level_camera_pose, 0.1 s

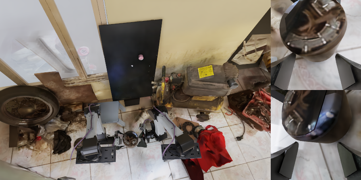R 44 1359 252, -90 42 -12, 14 54 83, 86. L -83 1354 258, 93 35 10, 3 18 -98, 86. Camera 1413, 1 89 46, 100 -1 0
R511840313410542488514554583086 L479839315593535510503518402086

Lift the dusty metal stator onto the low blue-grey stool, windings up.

R508837320411545499518539590087 L478840314591540511500525403087
